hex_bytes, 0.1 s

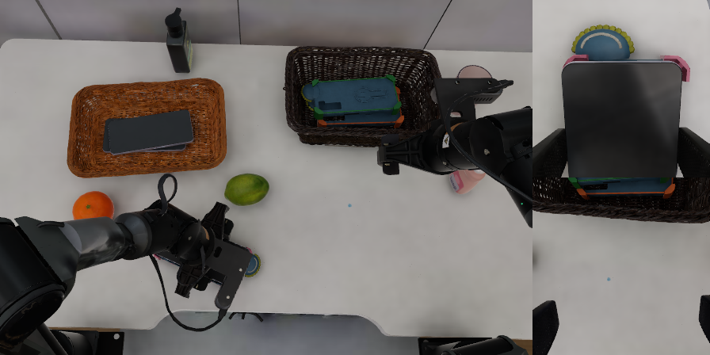R 233 671 288, -13 94 31, 99 10 10, 98. L -83 870 172, 18 98 1, -39 9 -92, 75. Camera 907, 1 94 35, 100 -1 0

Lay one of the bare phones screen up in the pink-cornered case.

800800800800800800000800800800800800800A9B
